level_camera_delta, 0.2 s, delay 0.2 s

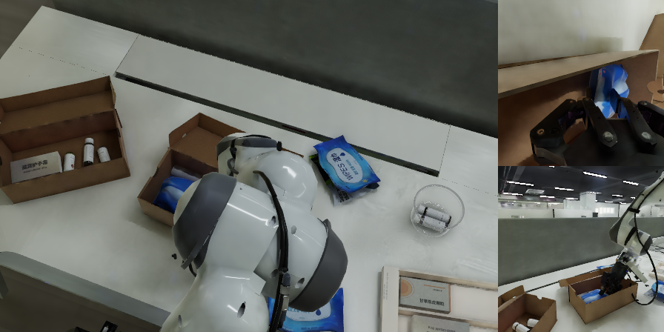R -112 1203 588, -64 72 28, -61 -69 39, 28. Camera 1253, 0 86 50, 100 0 0

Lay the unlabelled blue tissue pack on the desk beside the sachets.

R508443500502501506472
